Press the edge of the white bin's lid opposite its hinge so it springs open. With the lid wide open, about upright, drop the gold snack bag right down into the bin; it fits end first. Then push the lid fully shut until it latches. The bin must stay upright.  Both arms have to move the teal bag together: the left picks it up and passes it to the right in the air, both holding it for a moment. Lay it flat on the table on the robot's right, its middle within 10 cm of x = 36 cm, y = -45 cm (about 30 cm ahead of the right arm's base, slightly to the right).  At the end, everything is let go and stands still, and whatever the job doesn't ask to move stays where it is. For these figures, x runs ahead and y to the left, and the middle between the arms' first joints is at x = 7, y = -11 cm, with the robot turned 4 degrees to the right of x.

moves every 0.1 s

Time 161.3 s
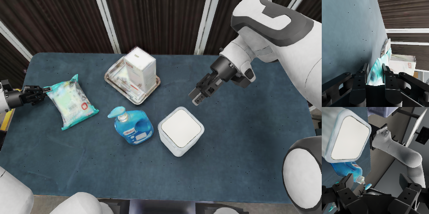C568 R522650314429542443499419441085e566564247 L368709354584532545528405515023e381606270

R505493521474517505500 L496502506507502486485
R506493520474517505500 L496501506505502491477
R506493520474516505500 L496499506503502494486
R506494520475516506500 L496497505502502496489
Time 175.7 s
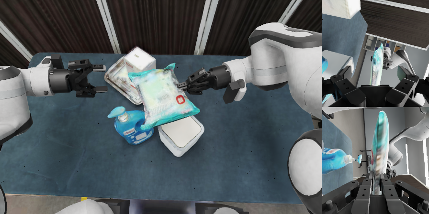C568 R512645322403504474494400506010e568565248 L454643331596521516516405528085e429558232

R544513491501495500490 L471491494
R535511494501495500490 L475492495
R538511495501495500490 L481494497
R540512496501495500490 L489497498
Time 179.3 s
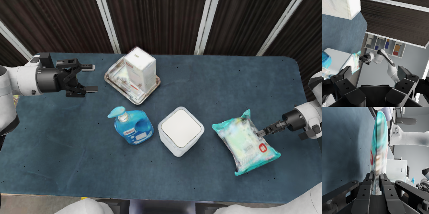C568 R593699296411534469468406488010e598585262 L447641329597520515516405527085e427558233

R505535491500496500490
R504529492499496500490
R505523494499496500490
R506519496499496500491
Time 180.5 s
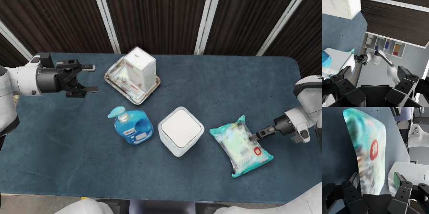C568 R589711294419551471453414481069e593581261 L447641329597520515516405527085e427558233

R498503490505498485520
R507504494505498483511
R520504500506498481500
R528504503505498480500
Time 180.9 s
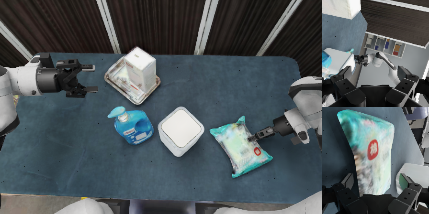C568 R590712295426562475442422476085e589576257 L447641329597520515516405527085e427558233

R533497505504498481500
R534491505503498482500
R529477504502498487500
R524466503500498491500
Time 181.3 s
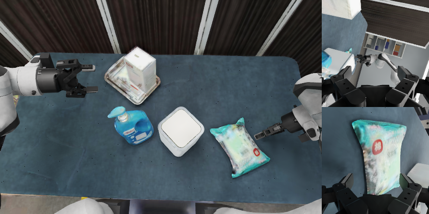C568 R601709298438575479430434472085e585572252 L447641329597520515516405527085e427558233

R520461502499498493500
R514468499498498496500
R511471499497498497500
R510476498496498498500
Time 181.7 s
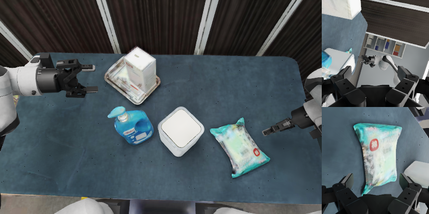C568 R604700299440578482428438470085e583568247 L447641329597520515516405527085e427558233

R510479498496498498500
R510481498496498498500
R510484498496498498500
R509486498496498498500
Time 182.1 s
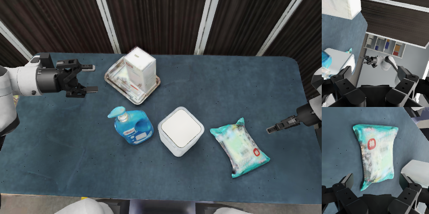C568 R606694300441578482427438470085e582566244 L447641329597520515516405527085e427558233

R509488498495497498500
R508489497495497498500
R508489497495498498500
R508490497496498498500
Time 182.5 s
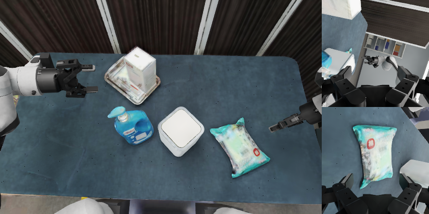C568 R607691301441579482427438470085e581565243 L447641329597520515516405527085e427558233

R507492497496498498500
R506495496496498498500
R506497496495498498500
R505498495495498498500
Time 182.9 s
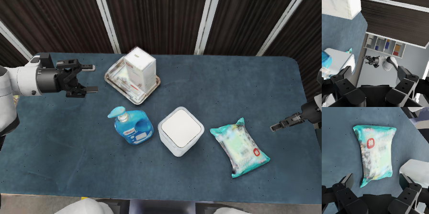C568 R607690301441579482427439470085e581565243 L447641329597520515516405527085e427558233

R505499495495498499500
R505499496496498499500
R504499497496498499500
R504500499
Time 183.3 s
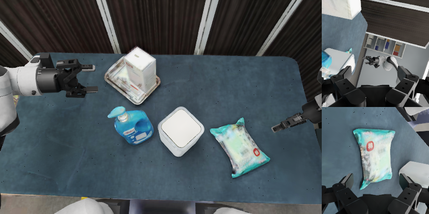C568 R608689300442579479427439470085e581565243 L447641329597520515516405527085e427558233

R502501500
R501503501
R500504501
R500504501
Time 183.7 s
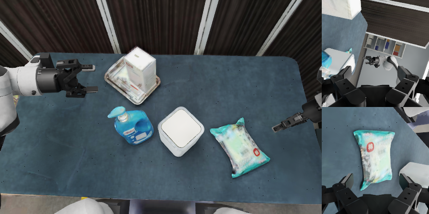C568 R608689300443579477427438471085e581565243 L447641329597520515516405527085e427558233

R500502500
R501501501
hold
hold
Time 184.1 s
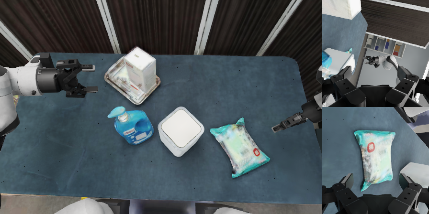C568 R609690300443579477427438471085e581566244 L447641329597520515516405527085e427558233

hold
hold
hold
hold
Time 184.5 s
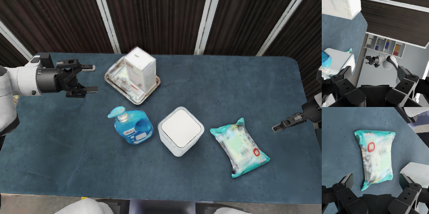C568 R609690300443579477427438471085e581566244 L447641329597520515516405527085e427558233

hold
hold
hold
hold
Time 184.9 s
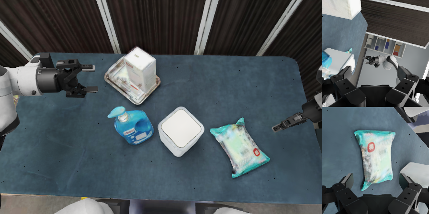C568 R609690300443579477427438471085e581566244 L447641329597520515516405527085e427558233

hold
hold
hold
hold
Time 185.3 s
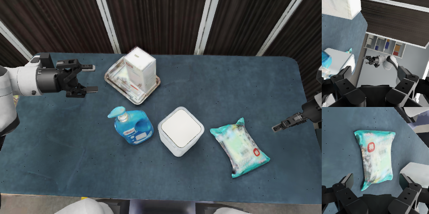C568 R609690300443579477427438471085e581566244 L447641329597520515516405527085e427558233

done
